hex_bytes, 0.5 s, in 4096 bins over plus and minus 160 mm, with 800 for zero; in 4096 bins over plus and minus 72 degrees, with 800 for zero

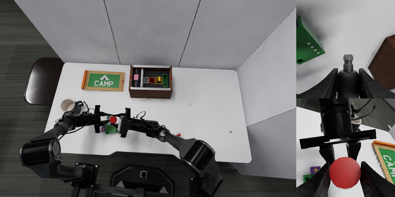R -173 832 220, -89 35 28, 16 -33 93, 36. L -218 906 252, 65 70 29, 1 -39 92, 25. Camera 996, 0 93 38, 100 0 0

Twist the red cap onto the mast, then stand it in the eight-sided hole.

7E67F58718198E2812FFF81D80C7F9800800800FED
